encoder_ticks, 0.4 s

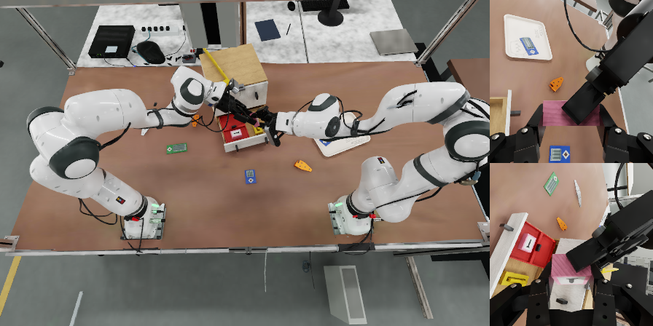R joints 98 -29 -46 -144 -101 169 -2, 302 -44 363, 48 69 -55, 38 40 83, 44. L joints -33 -5 -17 -126 -74 134 73, 308 -32 363, -20 -81 -55, -90 -7 43, 57. Camera -274 -8 1192, 41 1 -91, -1 -100 -2
3161,1719,1519,407,902,3971,2029,44,1671,1993,1858,610,1202,3568,2877,57

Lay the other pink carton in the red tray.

3156,1709,1521,402,897,3970,2030,41,1672,1993,1857,610,1202,3568,2877,16
